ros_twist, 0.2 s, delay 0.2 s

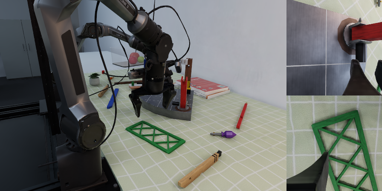R 240 -173 80, 5 20 -98, 100 2 5, 99. L 380 -83 83, 6 -67 -74, -61 -61 51, 23. Camera -46 -676 337, 42 84 -34, 89 -45 0

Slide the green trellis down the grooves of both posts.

right_twist: {linear: {x: -0.020, y: -0.007, z: -0.020}, angular: {x: -0.20, y: 0.02, z: 0.34}}
right_gripper: {position: 0.100}
left_twist: {linear: {x: 0.000, y: 0.000, z: 0.000}, angular: {x: 0.00, y: 0.00, z: 0.00}}
left_gripper: {position: 0.023}
